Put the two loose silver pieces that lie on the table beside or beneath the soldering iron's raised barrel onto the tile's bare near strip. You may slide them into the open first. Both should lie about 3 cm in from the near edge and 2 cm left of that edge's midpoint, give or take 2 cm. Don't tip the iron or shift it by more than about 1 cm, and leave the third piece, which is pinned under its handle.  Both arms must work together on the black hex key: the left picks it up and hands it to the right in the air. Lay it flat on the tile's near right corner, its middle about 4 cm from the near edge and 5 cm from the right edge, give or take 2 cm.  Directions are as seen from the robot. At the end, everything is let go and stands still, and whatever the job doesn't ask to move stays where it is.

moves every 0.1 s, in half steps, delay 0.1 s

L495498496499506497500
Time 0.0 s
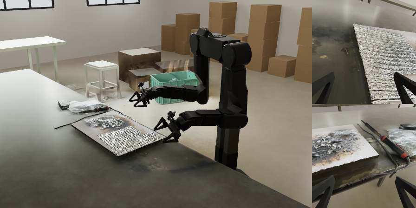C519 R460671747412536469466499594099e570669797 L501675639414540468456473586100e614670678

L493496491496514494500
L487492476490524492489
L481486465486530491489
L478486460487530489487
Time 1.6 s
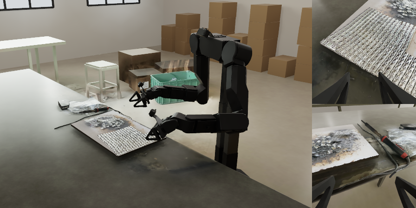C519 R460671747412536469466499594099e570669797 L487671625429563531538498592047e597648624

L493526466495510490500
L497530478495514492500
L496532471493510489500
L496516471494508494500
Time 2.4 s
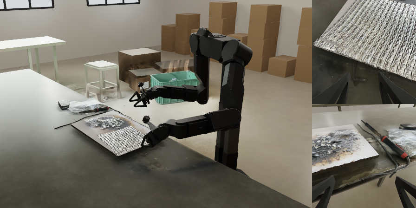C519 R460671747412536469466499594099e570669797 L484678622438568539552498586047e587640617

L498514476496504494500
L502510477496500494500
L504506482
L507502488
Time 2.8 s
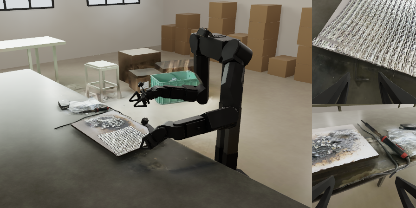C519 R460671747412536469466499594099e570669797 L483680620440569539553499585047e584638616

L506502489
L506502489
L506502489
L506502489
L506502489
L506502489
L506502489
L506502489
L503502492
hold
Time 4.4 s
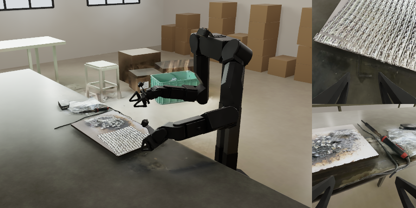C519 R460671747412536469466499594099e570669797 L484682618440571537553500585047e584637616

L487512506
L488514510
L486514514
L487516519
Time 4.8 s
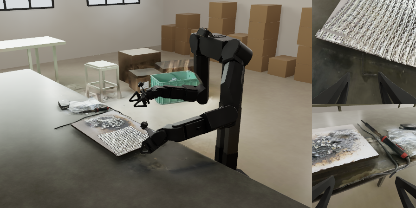C519 R460671747412536469466499594099e570669797 L483684616440571536552500585047e582636616

L487516519
L489516517
L489514517
L493512519
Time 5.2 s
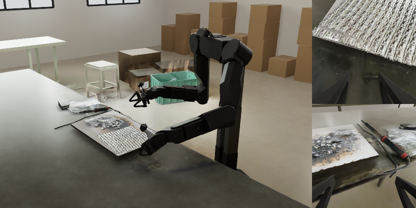C519 R460671747412536469466499594099e570669797 L482687616440572536552500585047e581636616

L496512522
L501512522
L502514524
L504518525
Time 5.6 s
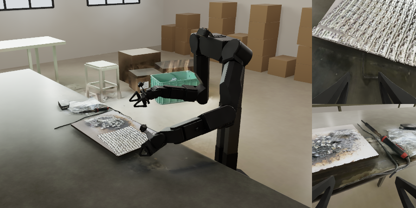C519 R460671747412536469466499594099e570669797 L482687616440571536552500586047e581636616

L508522526
L508520526
L505518527
L505516527
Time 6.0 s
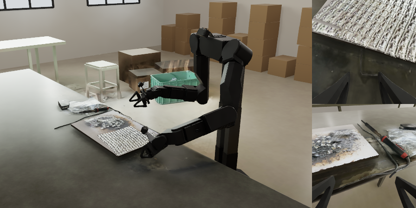C519 R460671747412536469466499594099e570669797 L483690617440571536551500586047e582637616

L507518528
L500500500500500500500
hold
hold
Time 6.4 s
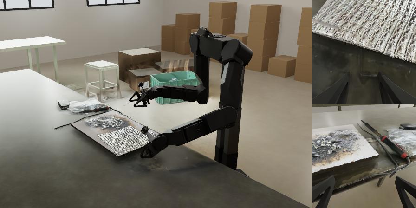C519 R460671747412536469466499594099e570669797 L483690617439571536552501586047e582637617

L500502506
L501502504500500500495
L500502506502500501495
L498500506501500503490
L498500506501500503490
L499500504500500500490
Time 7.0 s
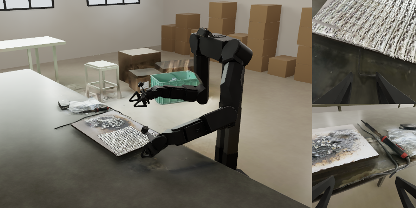C519 R460671747412536469466499594099e570669797 L483690617439571536552501586032e582637617

L498500506500500500490
L498498506502500501490
L498498506502500501490
L498500506501500503490
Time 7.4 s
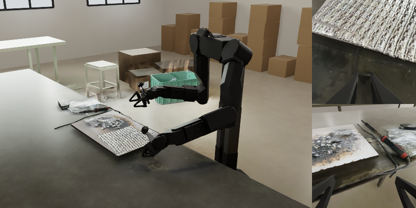C519 R460671747412536469466499594099e570669797 L484690617440571536552501585017e582637617

L498500506501500503492
L498500506502500501494
L499500504500500500495
L498500506
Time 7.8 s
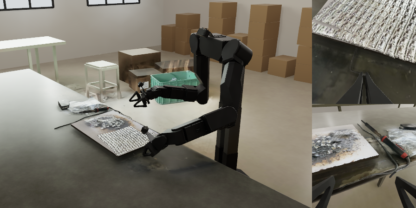C519 R460671747412536469466499594099e570669797 L483690617439571536552501586000e582637617

L500500506
L498500506
L497498508
L498498506
L497498508
L497500508
L497498508
L498498506
L497498508
L497498508
L497498508
L498500506
L498500506
L498498506
L498500506
L497500508
L500500506
L500500506
L497498508
L497498508
L497498508
L498500506
L498500506
L498500506
L498498506
L499498504
L499500504
L498500506
L502478501
L506456494
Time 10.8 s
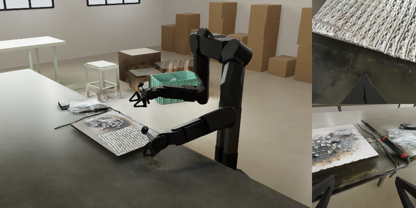C519 R460671747412536469466499594099e570669797 L484689617441572536551500586000e581636616

L488460498502512505530
L475478497501524504530
L466496494501522498540
L467502497503516499523
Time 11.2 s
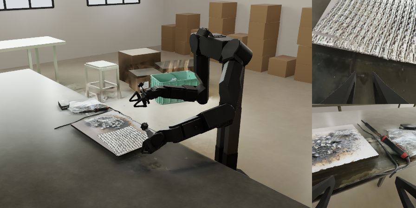C519 R460671747412536469466499594099e570669797 L481683616444570543563502578038e577632614

L486516510504508495512
L494524517504502495500
L496520516
L500526513
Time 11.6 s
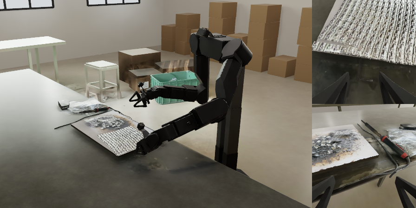C519 R460671747412536469466499594099e570669797 L479686616446570546565501576050e570627613

L497520514
L495518515
L493518514
L493514512
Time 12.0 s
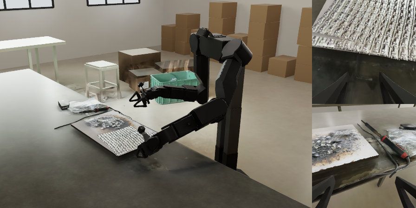C519 R460671747412536469466499594099e570669797 L479689616446571546565500576050e569626614

L493508512
L493504512
L493504512
L493504512
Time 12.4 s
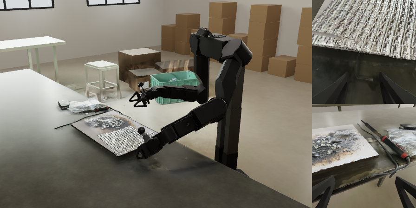C519 R460671747412536469466499594099e570669797 L479690616446570546565500576050e568626614

L493504512
L493504512
L493504512
L495504513
L495504513
L495504513
L495504513
L495504513
L497504514
L498504512
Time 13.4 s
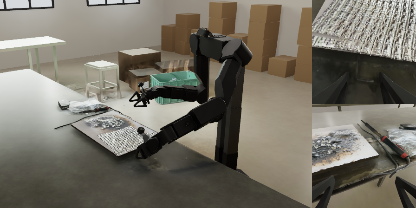C519 R460671747412536469466499594099e570669797 L478690616446570546565500576050e568626614

L499502508e494496500
L497500508
L505506504
L504504499
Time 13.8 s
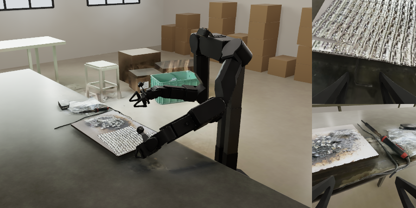C519 R460671747412536469466499594099e570669797 L478690617446570547565500576050e567626614

L504504499
L504504499
L504504499
L505504498
L503502499
L504502495
L507502492
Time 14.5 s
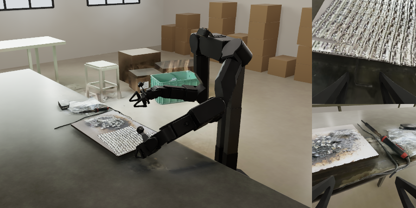C519 R460671747412536469466499594099e570669797 L478690618446570547566500575050e567625614

L510504489
L512504485
L512504485
L509504488
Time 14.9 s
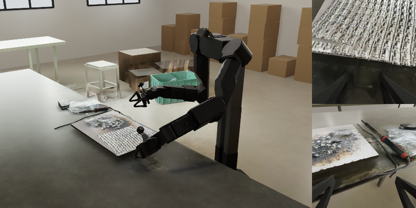C519 R460671747412536469466499594099e570669797 L478690618446569547566500575050e567625614

L509502486
L509502488
L510504489
L509504488
L509502488
L509502488
L509504488
L509502488
L509502488
L509502488
L507500488
L509502488
L509502488
L509502488
L507500488
L507500488
L507500488
L509502488
L509502488
L507500488
L507500488
L507500488
L507500488
L509496486
L512492483
L511490483
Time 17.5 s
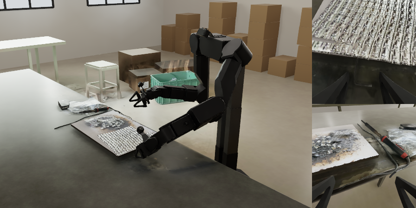C519 R460671747412536469466499594099e570669797 L478690617447570547566499575050e567625614

L510492484
L505496491
L501500498
hold
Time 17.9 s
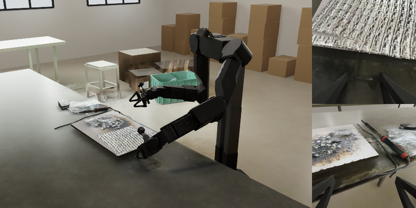C519 R460671747412536469466499594099e570669797 L479689616447571547566499575050e568625613

hold
hold
hold
hold
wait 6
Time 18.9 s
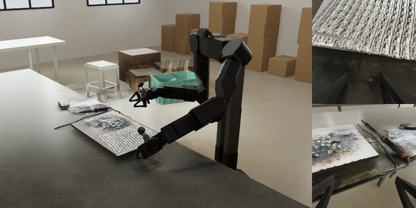C519 R460671747412536469466499594099e570669797 L480690616446570547565500576050e568625613

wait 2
L497502503
L495502509
L492502510
L493502512502502501495
L493502512502502501495
L494502511501502498490
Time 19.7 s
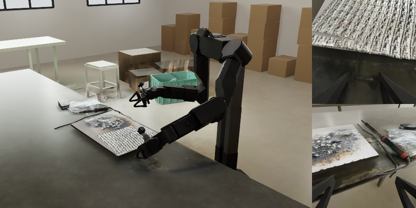C519 R460671747412536469466499594099e570669797 L479690616446570546565500576045e568625613

L494500511500502500490
L492500510502500501490
L493500512502502501490
L494502511503502499490
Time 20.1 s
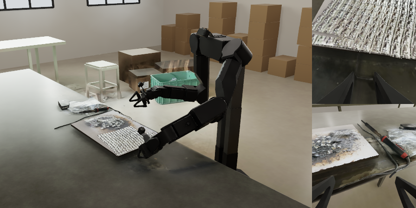C519 R460671747412536469466499594099e570669797 L479690616446570546565500576029e568625613

L494502511503502499490
L493502508500500500490
L495504509501500498495
L492500510500502500495
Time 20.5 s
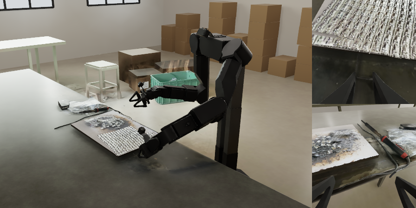C519 R460671747412536469466499594099e570669797 L479690616446570546565500576028e568625613

L492500510500500500495
L492500510501500498505
L494502511
L494502511
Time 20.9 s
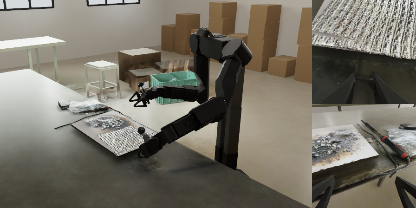C519 R460671747412536469466499594099e570669797 L479690615446571546565501576028e568625613

L494500511
L494500511
L494502511
L493502512
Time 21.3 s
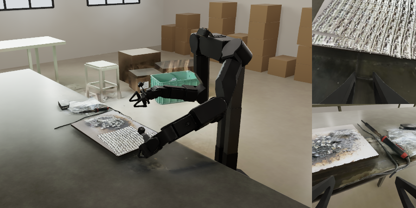C519 R460671747412536469466499594099e570669798 L479690615446571546565500576028e569625613

L493500512
L493502512
L494502511
L493502512
L493500512
L493500512
L493502512
L493502512
L493500512
L493502512
L493502512
L493500512
L493500512
L493502512
L494502511
L493502512
L493500512
R500496494501494504500 L506498502
R498490487501486509500 L520494490
R497488480504478512492 L533494480
R496486475507472517492 L536488471
R494486468506468519490 L525466484501502504500
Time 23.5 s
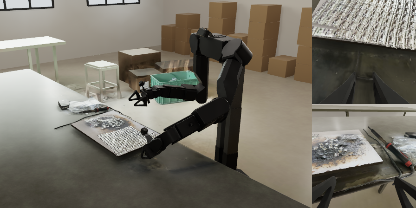C519 R461667743414527457454494588091e567667803 L486689612447571546565499576028e573625611

R493482468506466519495 L515444499500504506500
R491484471505472515491 L505424510497506509500
R491488478504478512494 L503416516496506511500
R494490476502478511500 L503416520498508512500
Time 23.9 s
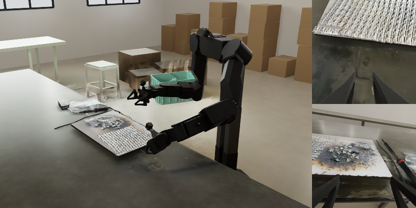C519 R460663737422518440438485577080e561665810 L489678611447571546566501575028e581626608

R494496487504486508500 L499448515498506510500e520486486
R491496488504486508494 L489454526496508511500e510486489
R495492479502480511494 L488452545491512507500
R493488478504478512500 L476434561493514514500
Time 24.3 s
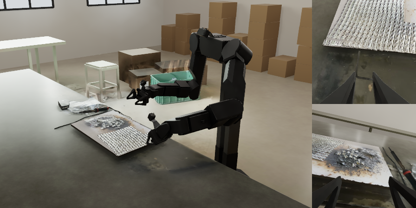C519 R460661734429513431430479568074e556663813 L489668614444569546568507573028e586625607

R491494490504488508500 L483458547496512511500
R493496489504488508495 L480472548496512511500
R496494482505482510495 L471474557493512512500
R492490480505480515500 L461464577494514517500
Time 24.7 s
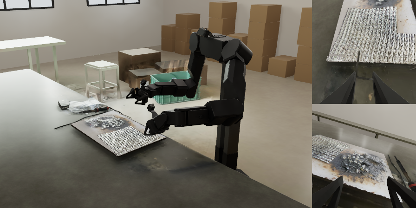C519 R461659730437509423424474559069e551661816 L486662621442568545572516568028e586625607

R488492491505488510500 L467472569500512513500
R491498488506488506494 L470474572500514513500
R496494482505482510494 L467472567495512513500
R492488480505478515500 L459462585494516517500
